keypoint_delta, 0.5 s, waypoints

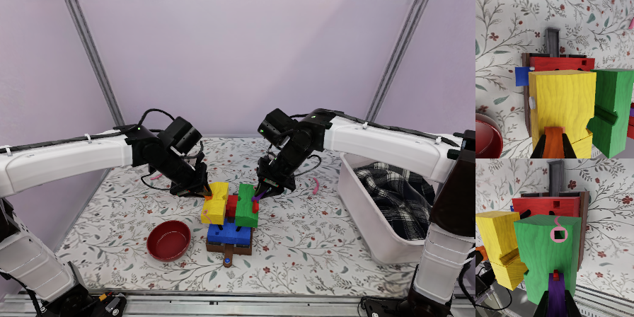R 57 466 407, -45 89 1, 89 45 -11, 15. L -92 480 422, 46 87 18, 89 -46 -7, 15. Camera 649, 0 64 77, 100 1 0

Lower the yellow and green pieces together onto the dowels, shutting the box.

R501503496511506503484492507 L501503498487505504515491502
